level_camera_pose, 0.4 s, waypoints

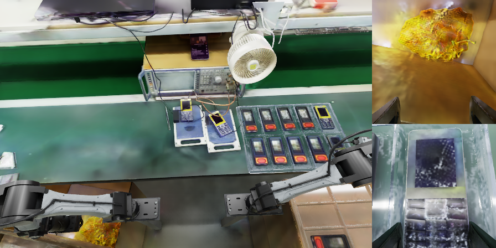R 645 820 323, -7 78 62, 100 6 3, 58. L -505 979 88, -2 100 8, 100 1 5, 62. Camera 842, -2 86 51, 100 2 0
R661705331493578562600506503058 L374745272498600508600501505062

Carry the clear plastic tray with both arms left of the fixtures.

R662695336496577564600502505058 L376727272500600508600500504062
